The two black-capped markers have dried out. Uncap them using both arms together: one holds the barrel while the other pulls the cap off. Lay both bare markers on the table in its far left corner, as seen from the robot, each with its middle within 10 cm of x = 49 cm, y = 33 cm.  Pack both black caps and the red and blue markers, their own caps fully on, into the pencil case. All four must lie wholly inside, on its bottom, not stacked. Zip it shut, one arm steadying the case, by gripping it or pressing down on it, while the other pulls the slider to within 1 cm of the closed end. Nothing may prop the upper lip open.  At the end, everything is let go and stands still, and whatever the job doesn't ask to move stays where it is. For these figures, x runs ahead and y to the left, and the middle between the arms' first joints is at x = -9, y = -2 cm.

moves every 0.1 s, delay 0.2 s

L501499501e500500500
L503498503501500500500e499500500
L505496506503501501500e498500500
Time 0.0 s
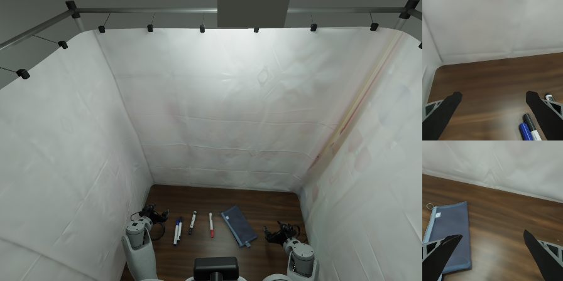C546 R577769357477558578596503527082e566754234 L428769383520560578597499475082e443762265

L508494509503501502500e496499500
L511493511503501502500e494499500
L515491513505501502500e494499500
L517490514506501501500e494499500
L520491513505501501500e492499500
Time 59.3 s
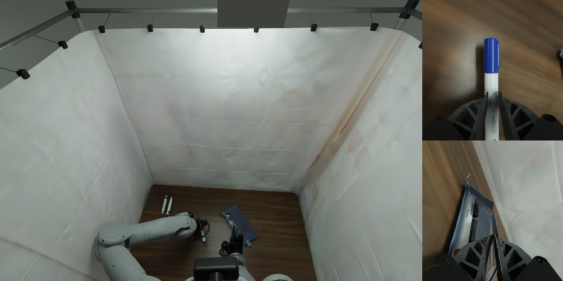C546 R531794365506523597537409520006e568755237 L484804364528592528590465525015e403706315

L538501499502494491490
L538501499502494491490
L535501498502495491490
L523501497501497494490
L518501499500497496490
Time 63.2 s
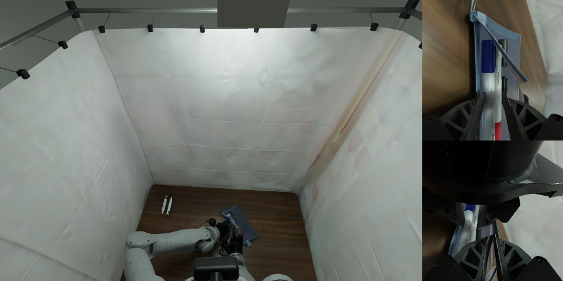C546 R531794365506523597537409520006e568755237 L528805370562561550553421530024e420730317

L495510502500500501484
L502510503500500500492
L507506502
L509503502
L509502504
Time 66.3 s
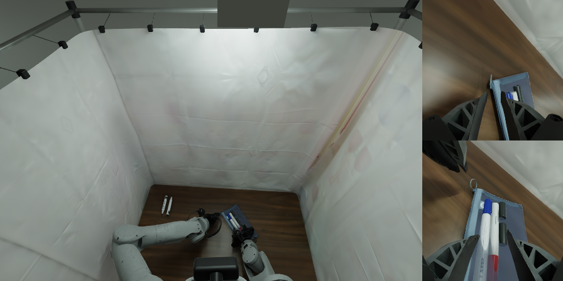C546 R534798367477556580578462549040e572754238 L507798381546569556574436519021e411716319

R514500510494499511500
R512500508496499509500
R508500505498500505500
R507500505498500503500
R505500504497500505500
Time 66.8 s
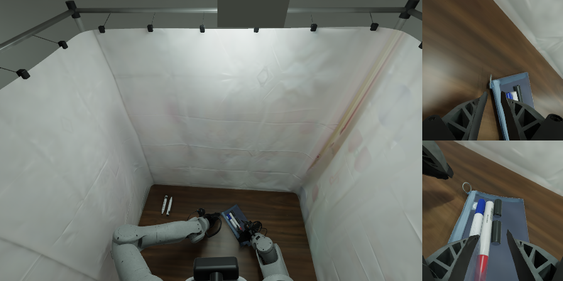C546 R539799371462558572582486555040e575755244 L507798381546569556574436519021e411716319

R508500505497500505500
R507500504497500505500
R507500505498500505500
R506500504498500505500
R505500503
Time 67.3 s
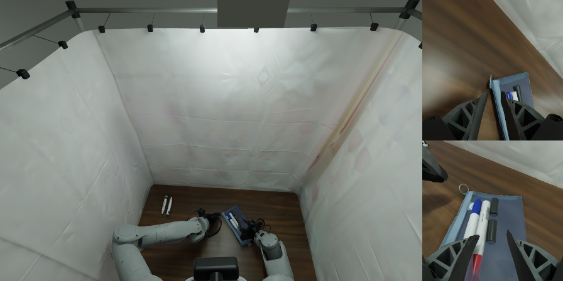C546 R541799372455558568583497556040e577756247 L507798381546569556574436519021e411716319

R503499502
hold
R501499501
R501499501
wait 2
R498504502 L503507506500501500500
R496508503500501499500 L505512511
R494509501 L504512511
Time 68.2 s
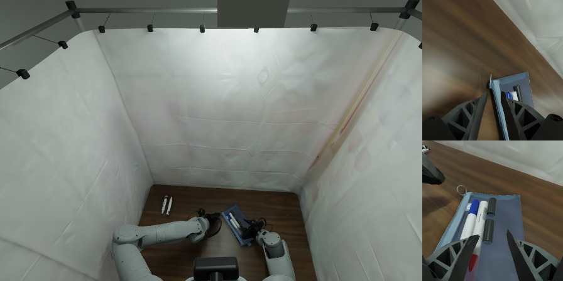C546 R543799373454557568583501556040e577756249 L507798382546569556574436519021e412716319

R496507500 L505509508
R498507500 L505507507499501499500
R499506500 L504507505
R498505499 L502505505
R499504499 L502503503
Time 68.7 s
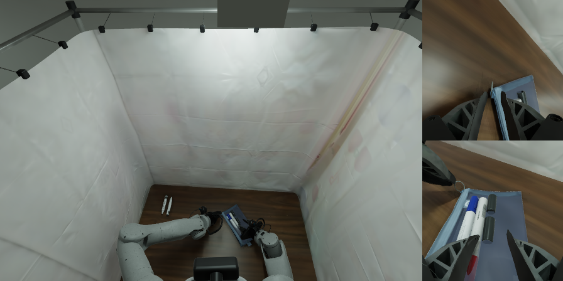C546 R541802374455558568583500556040e576757250 L509803386547570554575436518021e416718321

R499504499 L502503503
R499504499 L502504503
R499504498 L503504502
R499504498 L504504503
R499504498 L503502502
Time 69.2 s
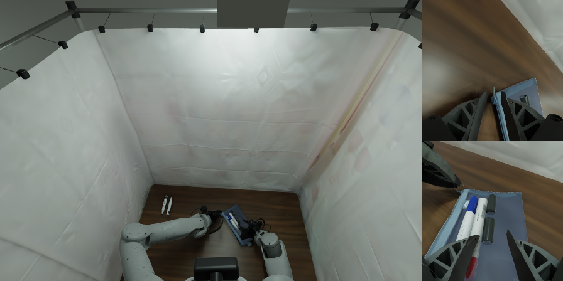C546 R541803374455557568583500556040e575757250 L510805388547570554575436518021e418719321

R499504498 L501501501500500500479
R499503498 L500500500500500500479
R500503498 L500500500500500500491
R500503498
R500503498
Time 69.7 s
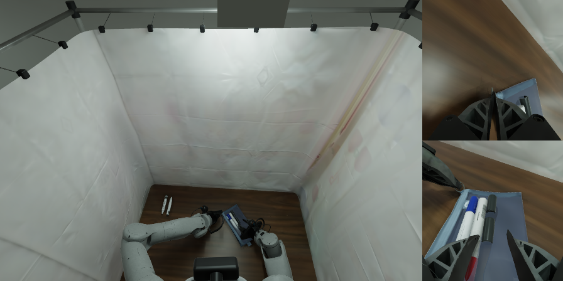C546 R541803374455557568583500556040e575757250 L511806389547570554575436518002e419720322

R500503498
R500503498
R500503498
R500503498
R500503498
R500503498
R500503498
R500503498
R500503498
R500503498
R500503498
R500503498
R500503498
R500503498
R500503498 L507500488
R500503498 L513500476
R500503498 L518500469
R500503498 L519500468
R500503498 L519500468
R501503498 L520500468
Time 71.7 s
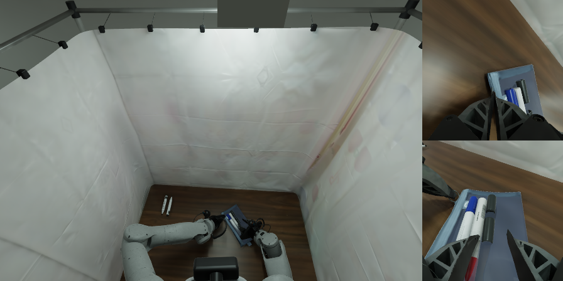C546 R541803374454557568583500556040e575757250 L515806381546570555575436519002e419721321

R501503498 L520500468
R501503498 L520500467
R500503498 L520500467
R500503498 L520500467
R501502498 L520500467
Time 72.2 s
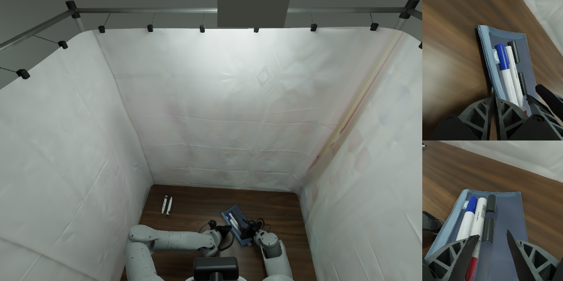C546 R541803374454557568583500556040e575757250 L523806366546570555575436519002e423725321

R501502498 L518500469
R500503498 L513500479
R500503498 L511500482
R500502498 L510500484
R500502498 L510500483
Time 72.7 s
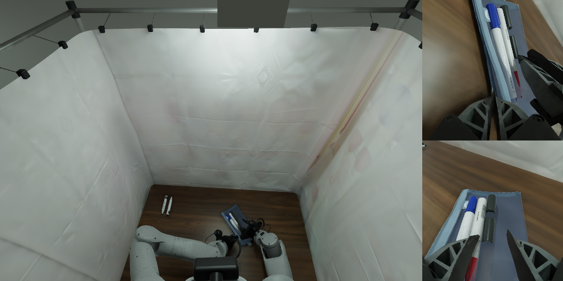C546 R541803374454557568583500556040e575757250 L530806354546570555575436518002e427728322

R500503498 L509500486e504510494
R500503498 L506500490e501510493
R500502498 L505500492
R500502498 L504500493
R500503498 L504500493
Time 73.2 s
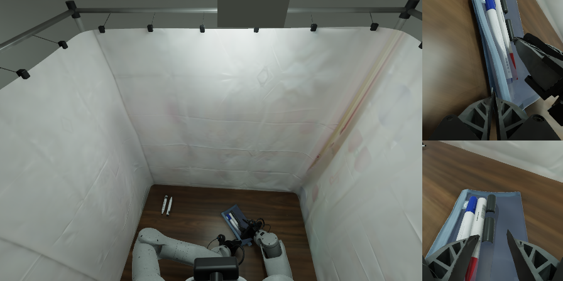C546 R541803374455557568583499556040e575757250 L533806348547570555575436518002e430731321

R500503498 L504500493
R500503498 L504500493e500509493
R500503498 L504500493e499511491
R500503498 L503500494
R500503498 L501500497
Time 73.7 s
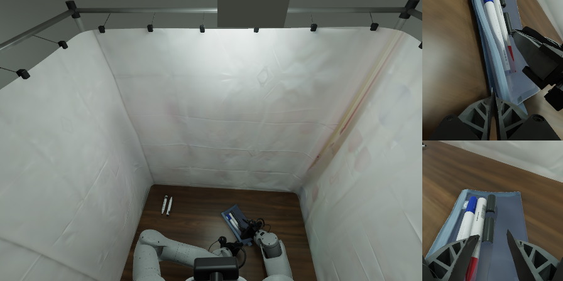C546 R541803374455557568583499556040e575757250 L535806345547570555575436518002e431733319

R500503498
R500503498
R500503498
R500502498
R500502498
R500503498
R501503498
R501503498
R500503498
R500503498
R501503498
R501503498
R501503498 L501500500500500500519
R500503498 L501500500500500500519
R500503498 L501500500500500499513
R501503498
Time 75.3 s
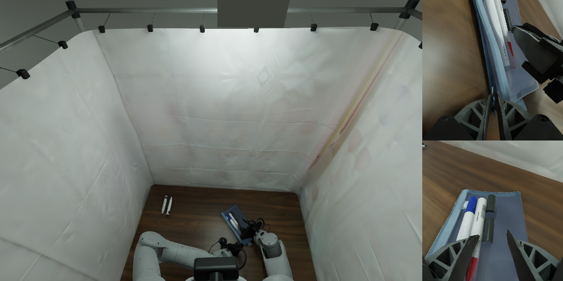C546 R541803374454557568583500556040e575757250 L535806344547570554575436518013e431735318

R501503498
R501503498 L499499502
R501503498 L499499502
R499496498 L494491497500499502500
R498489498 L489482493499499503500
R498483499 L490479501497499507520
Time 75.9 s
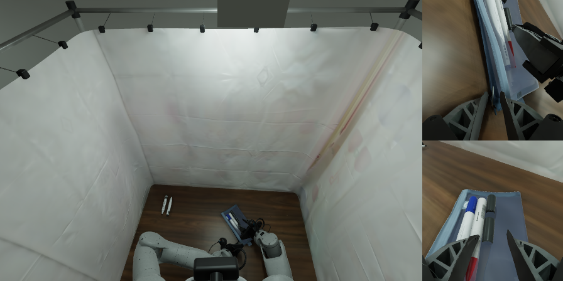C546 R541803374455557568583500556040e575757250 L535806343546570554575436519020e430734318

R498478502 L489482512495497512520e507486513
R499480503 L497474514498499507511e503490509
R499484503 L501473509
R500487503 L499479506
R500489503 L498483505
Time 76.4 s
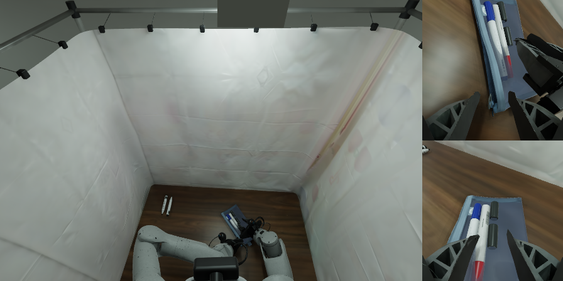C546 R540797373455559567583500556040e576757249 L530796345536578551581447524040e431728323

R500489503 L498486504
R500490503 L498489504
R500491503 L499493503e496503497
R500490503 L499497501e497506496
R500488503
